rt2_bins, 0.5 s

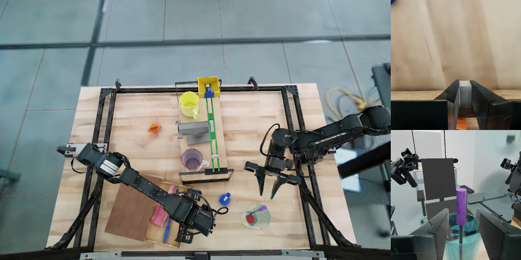R -184 -220 223, -94 33 -4, 33 94 -1, 30. L -244 38 43, -3 -12 -99, -98 22 0, 12. Camera -304 5 1036, 40 1 -92, -1 -100 -2

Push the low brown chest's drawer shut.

0 128 128 128 128 128 128 159 133 148 128 128 128 128 255
